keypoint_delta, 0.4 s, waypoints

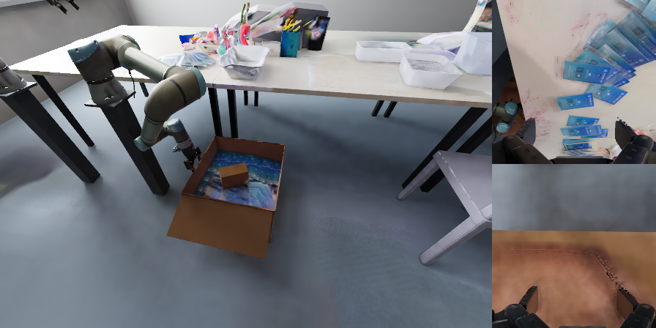R -315 879 832, 22 97 -7, 26 1 97, 87. L -969 176 1376, 57 82 -8, 14 0 99, 88. Camera 450, -2 72 69, 100 2 0

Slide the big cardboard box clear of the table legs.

R493529502504497494507498503 L500500500499500495500500504
